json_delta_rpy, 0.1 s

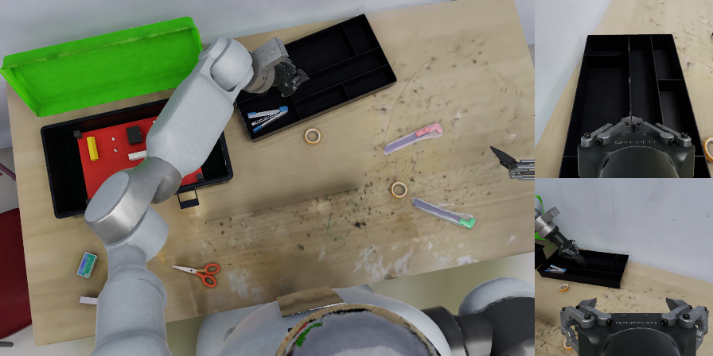R 304 -453 255, 76 33 -57, 39 -92 -1, 102. L 564 -145 29, 11 -61 -79, -98 -18 0, 2. Camera 95 49 1343, 20 -4 -98, -21 -98 0

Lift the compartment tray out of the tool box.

{"left": {"position": {"x": 0.3, "y": 0.0, "z": -0.5}, "grip": 0.00}}
